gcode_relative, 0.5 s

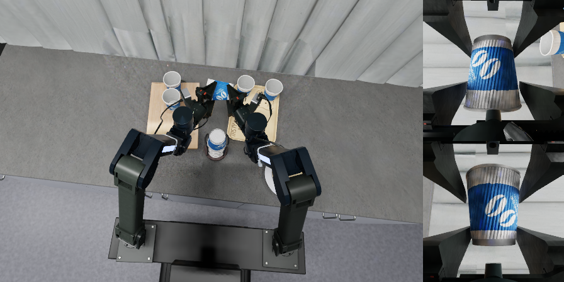R 506 -37 255, 87 50 -1, 1 0 100, 60. L 509 14 254, 86 -51 -1, -2 0 -100, 79. Camera 56 6 1002, 33 1 -94, 6 -100 1

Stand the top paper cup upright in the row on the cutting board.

T1 G91 G1 X0.0 Y0.0 Z0.3 A0.0 B0.0 C0.0 S58.0
T2 G91 G1 X0.1 Y-0.1 Z-0.5 A0.1 B-0.2 C-0.1 S69.2
